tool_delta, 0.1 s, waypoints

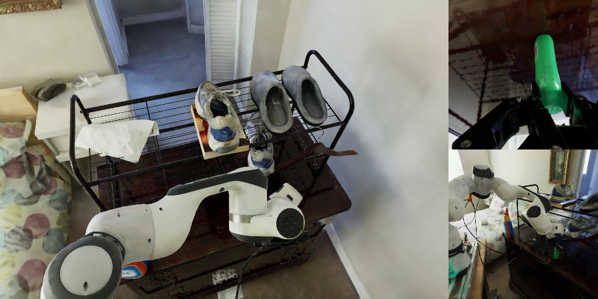R 140 917 435, -5 84 53, -100 -1 -7, 26. Camera 997, 1 81 59, 100 -1 0

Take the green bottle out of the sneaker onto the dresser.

R501500497501501499518
